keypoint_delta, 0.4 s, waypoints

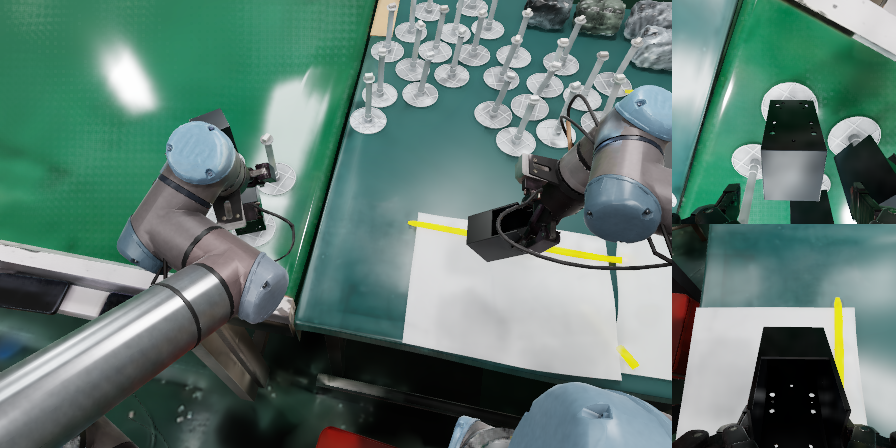R 298 718 426, -23 97 5, 20 0 98, 63. L -213 691 517, -10 87 48, -98 0 -21, 87. Camera 880, -3 85 53, 100 4 0

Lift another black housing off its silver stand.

R460531517592505521576506443 L497533513495500498504500500
